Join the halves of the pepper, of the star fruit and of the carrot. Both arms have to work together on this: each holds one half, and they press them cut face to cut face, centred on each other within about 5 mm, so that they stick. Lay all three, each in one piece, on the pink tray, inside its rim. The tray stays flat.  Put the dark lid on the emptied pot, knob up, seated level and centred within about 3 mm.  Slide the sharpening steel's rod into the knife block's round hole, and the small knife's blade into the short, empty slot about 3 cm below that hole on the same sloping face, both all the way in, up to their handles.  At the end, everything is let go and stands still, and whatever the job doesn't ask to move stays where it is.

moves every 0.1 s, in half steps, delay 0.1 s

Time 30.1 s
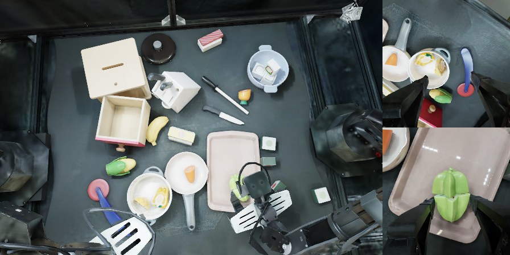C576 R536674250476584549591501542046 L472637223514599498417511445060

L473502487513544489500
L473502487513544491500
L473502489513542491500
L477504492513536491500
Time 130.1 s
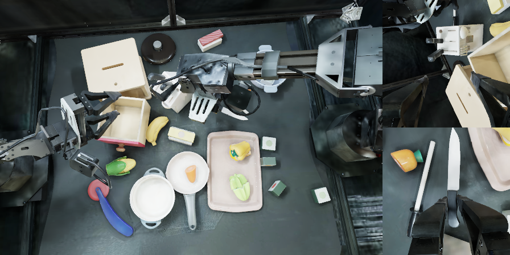C576 R522669307538592495463510408011 L462636296573542553471590469060

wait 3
R496496498504498504490
R490490497507498507490
R479478492517496516490
R471472485524494522490
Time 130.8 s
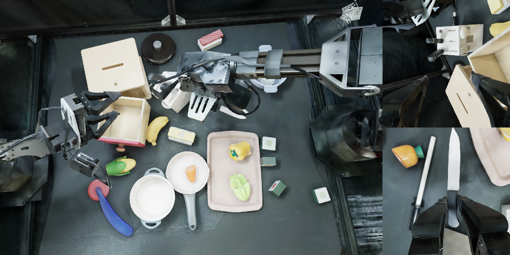C576 R519667308533594499462512408011 L462636296573542553471590469060

R464464478530492527490
R464460478532492527490
R466458481534492527490
R464454482534490527490
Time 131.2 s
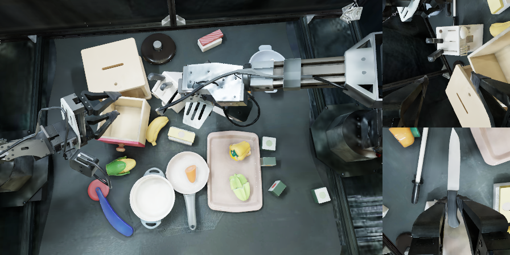C576 R512658305515597518461522411011 L462636296573542553471590469060

R463452484534490527490
R463450484535490528490
R463450484535492528490
R462450482535490528490
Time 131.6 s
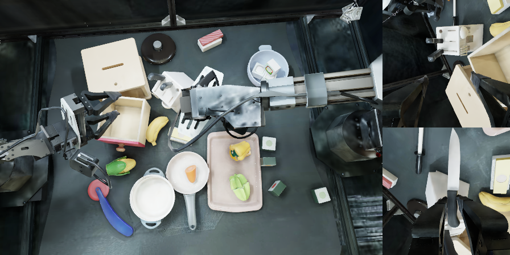C576 R504648303496593538458533415011 L462636296573542553471590469060

R462450482535490528490
R462450482535490528490
R461452484535490528490
R459454484535490528490
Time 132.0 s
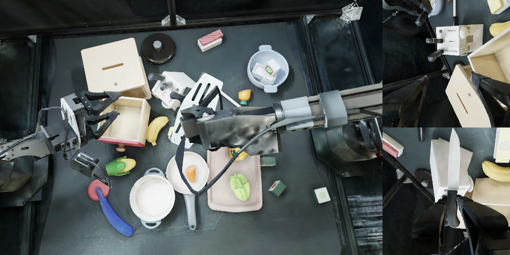C576 R497638301478581555453541422011 L462636296573542553471590469060

R459454484537488528490
R458456482537488528490
R458460482538490526490
R458464482538490526490
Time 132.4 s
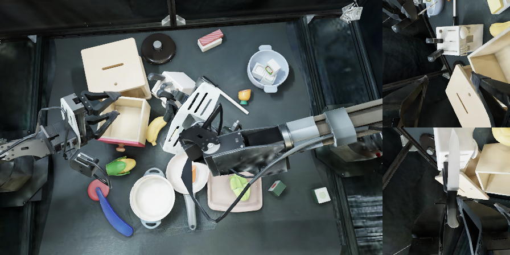C576 R489627300462562569447546429011 L462636296573542553471590469060

R456482480538490524490
R456492480540490524490
R458512478538490522490
R464524480536490520490
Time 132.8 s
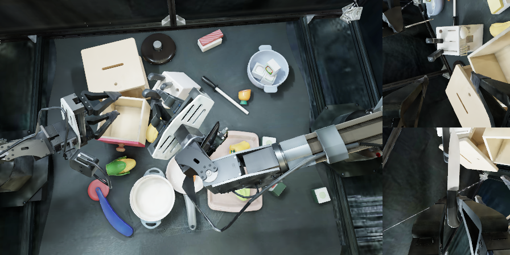C576 R482622298450539578439548437011 L462636296573542553471590469060

R473528483527492511490
R487532491520492502490
R494534495512494499490
R498536496510496497490
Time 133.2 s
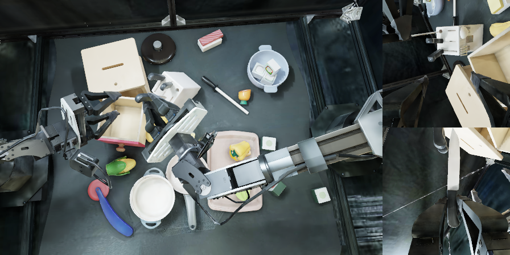C576 R479624297446526580436549441011 L462636296573542553471590469060

R500538496508496497490
R502538498509496495490
R504536500507496495490
R504532500507496495490
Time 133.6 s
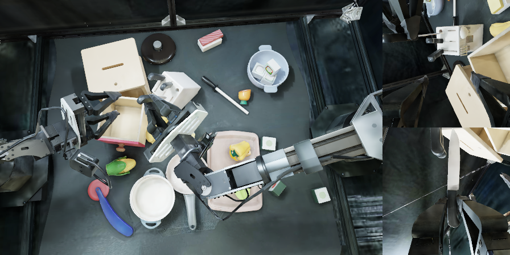C576 R480626298445524580436550441011 L462636296573542553471590469060

R502526500505496494490
R500524498505496492490
R500522496505498492490
R500520498505498492490
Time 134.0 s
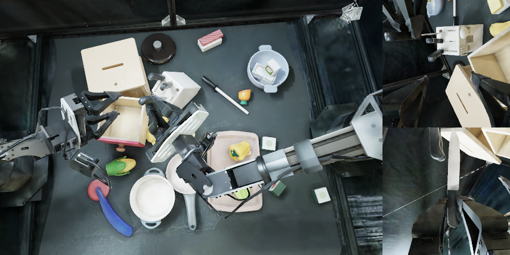C576 R480627298445524580436550441011 L462636296573542553471590469060

R500520498505498492490
R500516498505498494490
R500510498
R500506500
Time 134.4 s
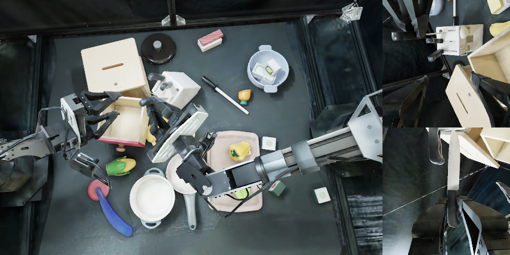C576 R480630298445524580438552442011 L462636296573542553471590469060

hold
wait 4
R504504500
R506506501
R506508503
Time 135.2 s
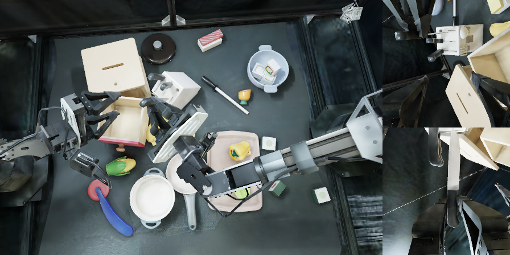C576 R480631298445524580439554442011 L462636296573542553471590469060

R506508503
R504506502
hold
hold
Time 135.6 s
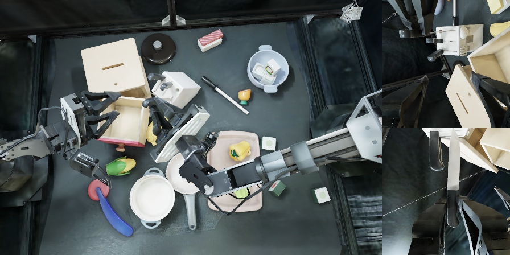C576 R481632298445524580439554442011 L462636296573542553471590469060

hold
hold
hold
R500502500
